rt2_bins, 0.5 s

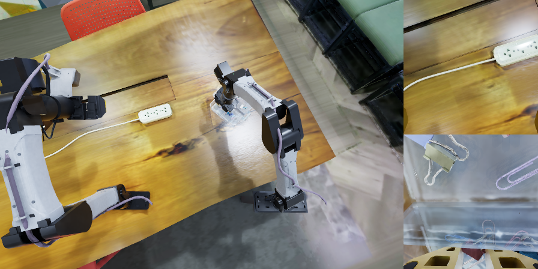R 411 -91 18, 5 10 -99, -71 -69 -11, 15. L 270 356 312, 47 -1 -88, 1 -100 1, 94. Camera 14 -1 855, 30 1 -95, 1 -100 0

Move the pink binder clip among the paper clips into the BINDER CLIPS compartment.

0 124 127 157 128 131 128 223 128 128 128 128 128 128 0
